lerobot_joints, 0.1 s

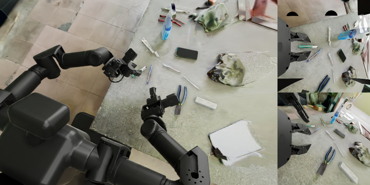R joints -1 -114 34 -151 -153 -34 -24, 393 -312 108, 61 11 -78, -51 -70 -50, 49. L joints -66 9 -68 -83 111 49 67, 504 -148 80, 46 -25 -85, -48 -88 0, 40. Camera 124 -319 1051, 24 10 -96, 38 -93 0
{"right_j1.pos": -1.1, "right_j2.pos": -114.2, "right_j3.pos": 34.0, "right_j4.pos": -151.2, "right_j5.pos": -153.1, "right_j6.pos": -33.8, "right_j7.pos": -23.9, "right_grip.pos": 45, "left_j1.pos": -65.8, "left_j2.pos": 8.7, "left_j3.pos": -68.4, "left_j4.pos": -82.7, "left_j5.pos": 110.9, "left_j6.pos": 49.3, "left_j7.pos": 66.8, "left_grip.pos": 38}

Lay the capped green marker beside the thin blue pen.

{"right_j1.pos": -1.1, "right_j2.pos": -114.2, "right_j3.pos": 34.0, "right_j4.pos": -151.2, "right_j5.pos": -153.1, "right_j6.pos": -33.8, "right_j7.pos": -23.9, "right_grip.pos": 46, "left_j1.pos": -67.2, "left_j2.pos": 8.9, "left_j3.pos": -66.9, "left_j4.pos": -84.0, "left_j5.pos": 113.9, "left_j6.pos": 50.3, "left_j7.pos": 69.5, "left_grip.pos": 39}
